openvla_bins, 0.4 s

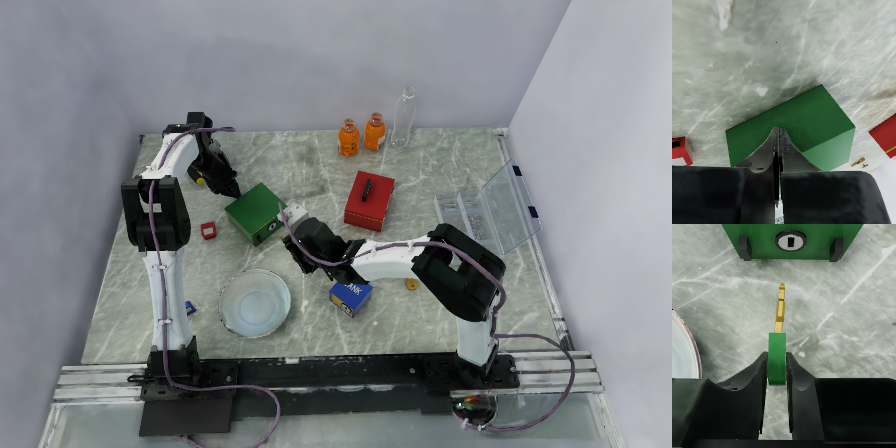R -92 76 1006, -56 -14 81, 70 -60 38, 14. L -265 -80 1102, 28 35 89, 82 -56 -4, 0. Camera 952, 0 -52 -85

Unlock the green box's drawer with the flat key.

125 124 133 131 126 130 0 128 127 128 129 128 128 0
